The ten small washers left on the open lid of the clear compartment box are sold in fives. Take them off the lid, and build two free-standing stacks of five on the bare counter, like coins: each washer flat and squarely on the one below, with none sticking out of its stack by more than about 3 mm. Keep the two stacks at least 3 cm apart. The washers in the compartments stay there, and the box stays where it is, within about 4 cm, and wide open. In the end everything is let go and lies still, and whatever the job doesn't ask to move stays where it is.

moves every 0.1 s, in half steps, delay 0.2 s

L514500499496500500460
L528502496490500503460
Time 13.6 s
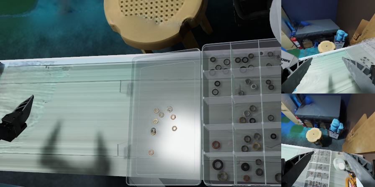C566 R509642326494583555600504504082e564615236 L385673313528560575594499466083e335609198

L560506493482504503460
L582510491474506504473e479504588
L607518489468508507486e475468653
L620522490464508507500
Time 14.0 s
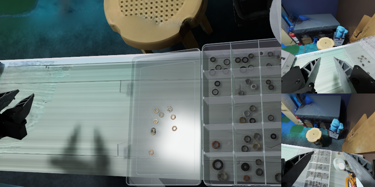C566 R509642326494583555600504504082e564615236 L392675312526568568594497467030e334607207

L627530485459512511500
L625542485455512518500e619352771
L637550484453512518500e654412730
L645550482455514514500e665466679
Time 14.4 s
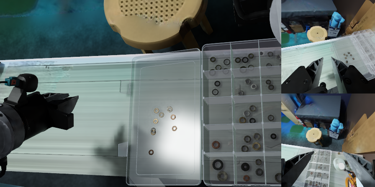C566 R509642326494583555600504504082e564615236 L415681309525585546594490468022e337590247

L625546487461512511500
L608544491465508509500
L584538493472506506500
L566532494478504504500e594508538
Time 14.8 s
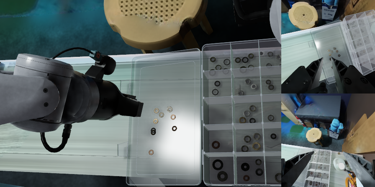C566 R509642326494583555600504504082e564615236 L440690305518597514593487466022e366580280

L536524497486502503500e564496523
L510516503494502504500
L500508502
L500504500
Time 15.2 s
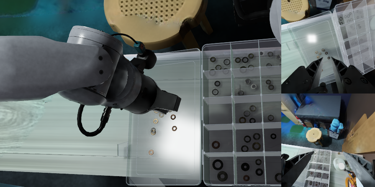C566 R509642326494583555600504504082e564615236 L452696304516599500593485465022e382582288

hold
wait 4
L500512496
L499522492
L499536490
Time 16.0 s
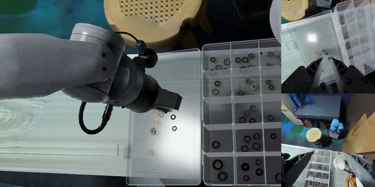C566 R509642326494583555600504504082e564615236 L452697304516599499593485465022e383583289

L501546490e529510508
L499542492e533502507
L496530498
L498514502
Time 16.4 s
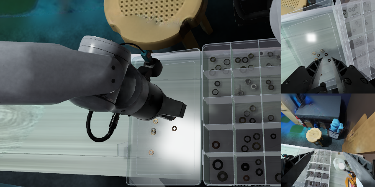C566 R509642326494583555600504504082e564615236 L452704302516599499593484466022e386586290

L498506500
hold
hold
hold
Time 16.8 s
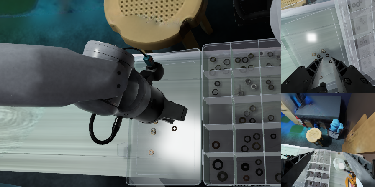C566 R509642326494583555600504504082e564615236 L452707302515599499593485465022e389587291

hold
L502506504
L504512504
L504514500
L502514500e526490502
L502508500e528484502
L498506500
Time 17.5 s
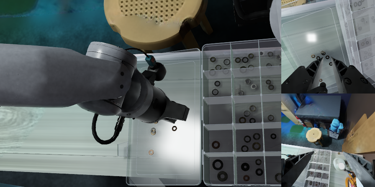C566 R509642326494583555600504504082e564615236 L452709302516599499593485466022e390588291

L500500500
L500500500
L498492500
L498492500
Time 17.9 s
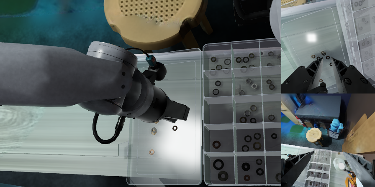C566 R509642326494583555600504504082e564615236 L452709303516599499593485466022e391587291

L498494500
hold
hold
hold
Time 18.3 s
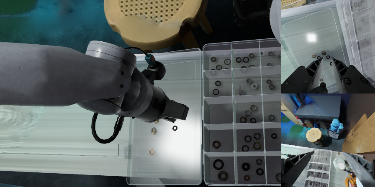C566 R509642326494583555600504504082e564615236 L452708303516599499593485466022e391587291

hold
L502500500
L506500499
L506500499
L504500500e510494501
Le508494501
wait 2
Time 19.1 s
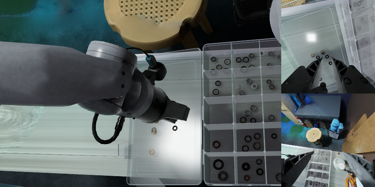C566 R509642326494583555600504504082e564615236 L453708302516599498593485466022e391586291

hold
L502504502
L502506502
L500506500
L500506498
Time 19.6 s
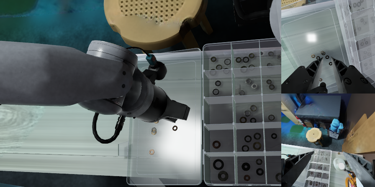C566 R509642326494583555600504504082e564615236 L453708303515599499593485465022e392586291

L500506500e518490500
L500504500e520486500
hold
hold
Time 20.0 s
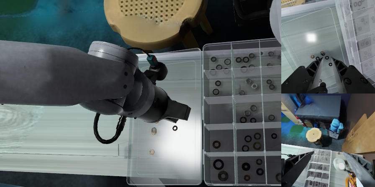C566 R509642326494583555600504504082e564615236 L453709303516599499593485466022e393585291

hold
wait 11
L498504500
L498504500500498500485
L498504500500498500485
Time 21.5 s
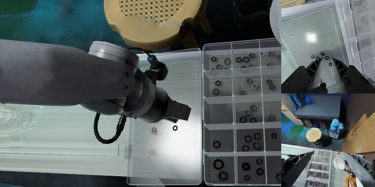C566 R509642326494583555600504504082e564615236 L453709303516599499593485465022e395585291

L500504498500500500494
L502502496
L502502496
L500502496
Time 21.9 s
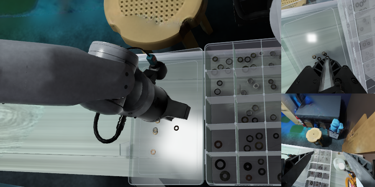C566 R509642326494583555600504504082e564615236 L453709303515599499593485466005e395585291

L500502496
L502502496
L502502496
L500502496
L500502496
L500502496
L500502496
L500502496
L500502496
L500502496
L502502496
L500502496
L500502496
L500498496
L500494496
L492490497500518500515
L484488499502534500515
L470492501506548501508
L462496497508558501500e511468493
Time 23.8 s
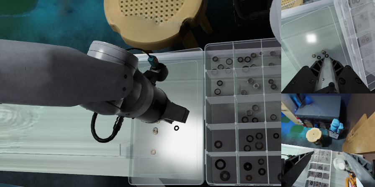C566 R509642326494583555600504504082e564615236 L452708302516599498589485457015e395583291

L463502495506554501500e518472495
L468504497506552503500
L484504497504532502500
L494502501502512502500
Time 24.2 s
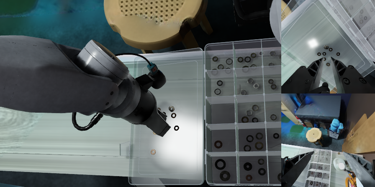C566 R509642326494583555600504504082e564615236 L446708302515599497565488425019e396579290

hold
hold
hold
hold
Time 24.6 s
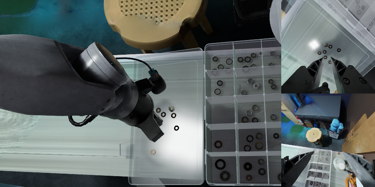C566 R509642326494583555600504504082e564615236 L444709301513599497557490418019e397578290

L496502504
L492504505502500502500
L494506504
L498510500
L500510500e520498500
L500508500e524496500
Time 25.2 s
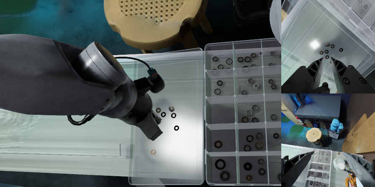C566 R509642326494583555600504504082e564615236 L443710302513599498557491418019e397578290

L498504502
L498504502
hold
hold
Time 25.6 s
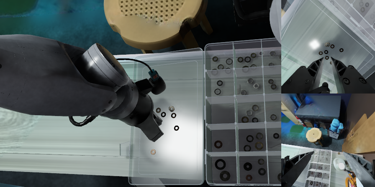C566 R509642326494583555600504504082e564615236 L443711302513599497557491418019e400578290

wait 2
L500500502
L500496502
L504496506502500498500
L509496507503500494500
L508500503
L506504499e516496499
L504504500e520496498
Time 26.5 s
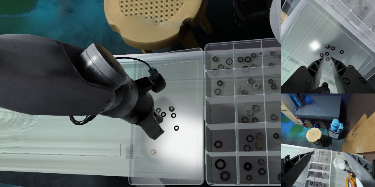C566 R509642326494583555600504504082e564615236 L444710303515599499556491418019e400578290

L500504502
L500502500500500498487
L500502500500498498487
L502502498500498500495e510498499
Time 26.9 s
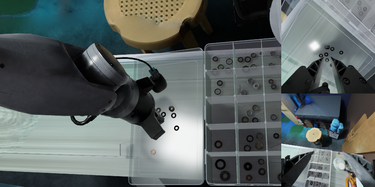C566 R509642326494583555600504504082e564615236 L445711303515599499556491418016e402577290

L502502496e512498499
hold
hold
hold
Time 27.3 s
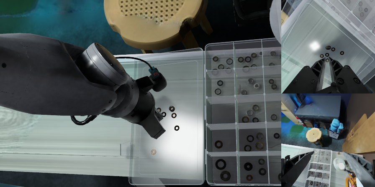C566 R509642326494583555600504504082e564615236 L445711304515599500557491418009e403577290

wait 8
L500494496
L500486496
L484480505498500502500
L469476513498500504500
L440482525503500508500
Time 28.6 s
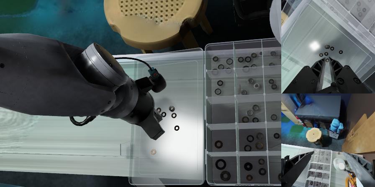C566 R509642326494583555600504504082e564615236 L444709303515599499557491418009e402575289

L420488529503498512500
L410500530501498514500
L410510534499498512500
L424518530501498512500
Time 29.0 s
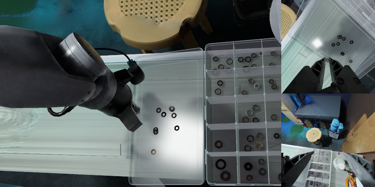C566 R509642326494583555600504504082e564615236 L432707307508600499557495418009e399572288

L442524521501498510500
L470522506
L488516503
L498508500
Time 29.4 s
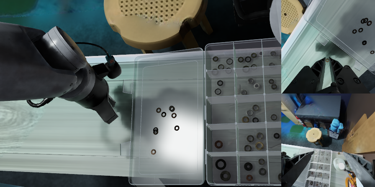C566 R509642326494583555600504504082e564615236 L418710313501600500558499418009e397574289

hold
hold
hold
L500506500
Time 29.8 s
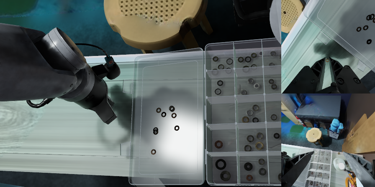C566 R509642326494583555600504504082e564615236 L417711313500600499558499418009e397575289

L500510500
L500510500
L500506500
hold
hold
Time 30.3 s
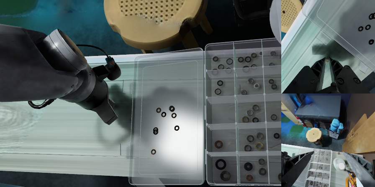C566 R509642326494583555600504504082e564615236 L417713313501600499558499419009e397576289

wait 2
L500502500500500502512
L500502500500500502512
L500490502502500500508
L500500500500500500500
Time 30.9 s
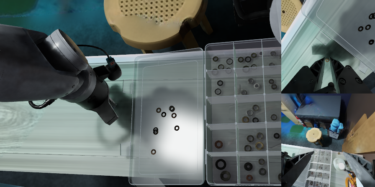C566 R509642326494583555600504504082e564615236 L418713312500600499558499419016e397577289

L500500500
hold
hold
hold
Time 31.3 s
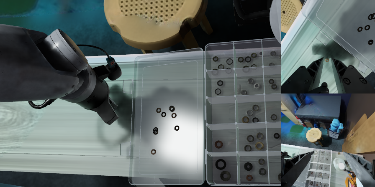C566 R509642326494583555600504504082e564615236 L418713313501600499558499419020e397576289

L500488500
L500476500
L515468493502516498500
L531468483503530494500
L559474467503546490500
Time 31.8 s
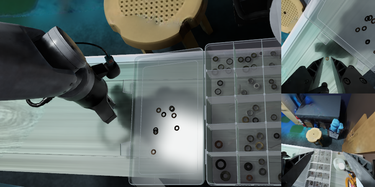C566 R509642326494583555600504504082e564615236 L418710313500600500556499417020e397574289

L579482455505558488500
L588494446505564488500
L586504445503564488500
L570510454503556490500e528512504
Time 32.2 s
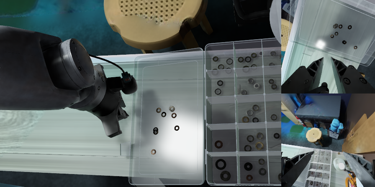C566 R509642326494583555600504504082e564615236 L430706306508600502523500403020e402569287

L555514463501548492500e520516504
L532512477499528494500
L511508491500512498500
L502504498
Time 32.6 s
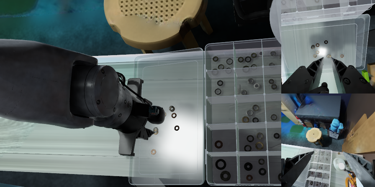C566 R509642326494583555600504504082e564615236 L443707298515599500485502401020e407570287

hold
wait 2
L502506498
L502512498
L500512500
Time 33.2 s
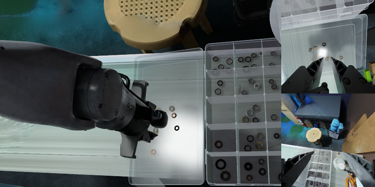C566 R509642326494583555600504504082e564615236 L444708298516599499481502402020e409571287

L500510500
L500508500
L502506500
hold
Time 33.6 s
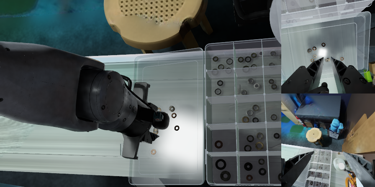C566 R509642326494583555600504504082e564615236 L444710298516599499482502402020e409573288

hold
L500502500500500500486
L500502500500500500486
L500502496500500500494
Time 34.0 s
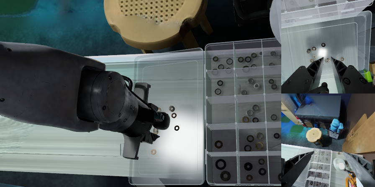C566 R509642326494583555600504504082e564615236 L444711298516599499482502402016e409573288

L500502496
L500502496
L500500496
L500500496
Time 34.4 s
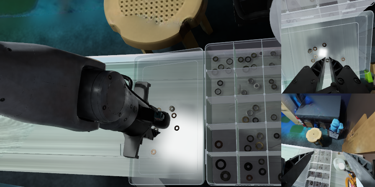C566 R509642326494583555600504504082e564615236 L444711298516599500482503402009e409573288

L500502496
L500502496
L500500496
L500500496
L500502496
L500502496
L500500496
L500500496
L500492496
L500484496
L485476509500500502500
L472472520501498506500
L443478537501498510500
L424486547503500510500
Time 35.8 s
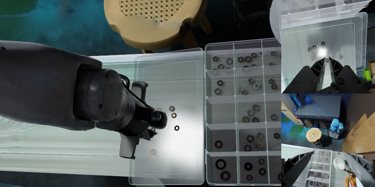C566 R509642326494583555600504504082e564615236 L442708298514599499481502402009e408571287

L414498557503498512500
L414508555503498514500
L430516546503498512500
L445520533501498510500e481522510
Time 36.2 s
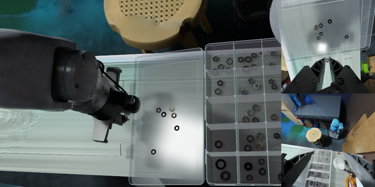C566 R509642326494583555600504504082e564615236 L427706307506600499481501402009e405569287

L471516518e485518507
L491512507
L500506502
hold
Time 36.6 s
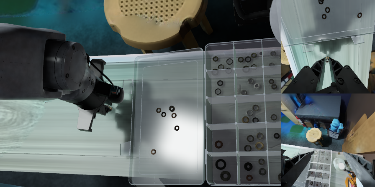C566 R509642326494583555600504504082e564615236 L418710312500600500481500402009e403572288

hold
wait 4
L500504500
L500508500
L500510498
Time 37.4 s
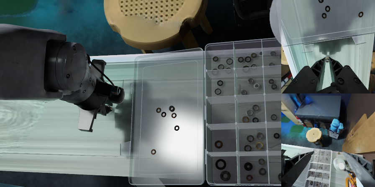C566 R509642326494583555600504504082e564615236 L418711312500600500481500402009e403573288

L500508500
L500504500
hold
hold
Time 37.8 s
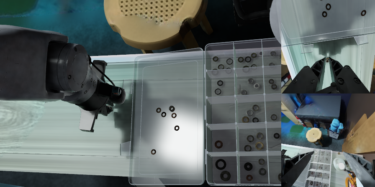C566 R509642326494583555600504504082e564615236 L418712313500600500482500402009e403574289

hold
L500500498500500500511
L500500498500500500511
L500490498500500500507
L500480498
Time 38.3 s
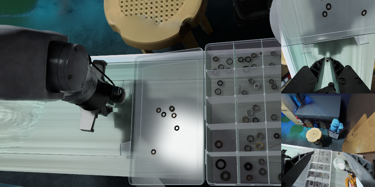C566 R509642326494583555600504504082e564615236 L418712313500600501482501402015e403574289

L518472498500502498500
L536468493499504494500
L567474486499506490500
L589482483499506488500
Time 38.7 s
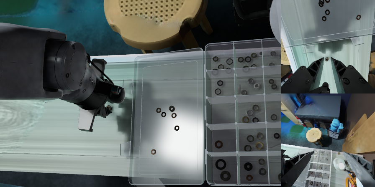C566 R509642326494583555600504504082e564615236 L420708312501600500481500402019e403571288

L600494478499508488500
L600504478501508486500
L583510479501508488500e511522507
L563512485499506490500e507522507
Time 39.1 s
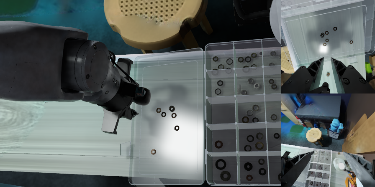C566 R509642326494583555600504504082e564615236 L437706308510600500476502403019e407570287

L536510493499502494500
L512506497
L504502500
hold
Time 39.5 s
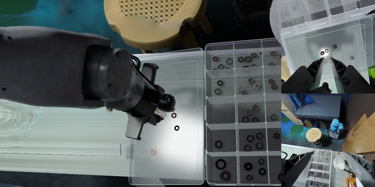C566 R509642326494583555600504504082e564615236 L447708306515599499473503404019e409573288

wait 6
L500504500
L502508500
L502510498
L502510500
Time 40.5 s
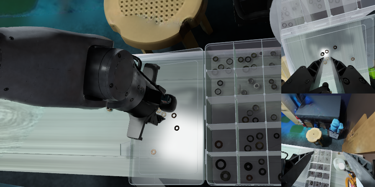C566 R509642326494583555600504504082e564615236 L448708306515599499473503404019e409574288

L502506500
L500504500
hold
L500502500
